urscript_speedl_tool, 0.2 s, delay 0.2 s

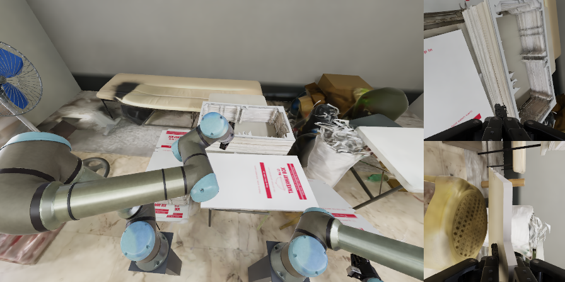R 795 1019 188, 27 34 90, 9 -94 33, 10. L 95 534 533, 28 75 60, 34 -66 67, 0. Camera 912, 1 72 69, 100 -2 0

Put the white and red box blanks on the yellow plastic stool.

speedl(in_tool([-0.001, -0.039, -0.002, -0.07, -0.02, -0.01]), a=5) # right
rq_move(255) # right
speedl(in_tool([0.000, 0.000, 0.000, 0.00, 0.00, 0.00]), a=5) # left
rq_move(255) # left
